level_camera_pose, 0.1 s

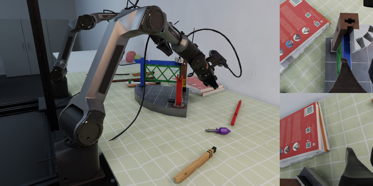R 303 229 767, 55 61 57, 35 46 -82, 24. L 142 123 900, 61 77 -19, -29 -1 -96, 29. Camera 337, 0 34 94, 100 0 0
R576557442555561557535546418024 L535531475561577481471499404029

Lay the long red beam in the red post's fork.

R583561438551566556549531418024 L534530476561577482472499404030
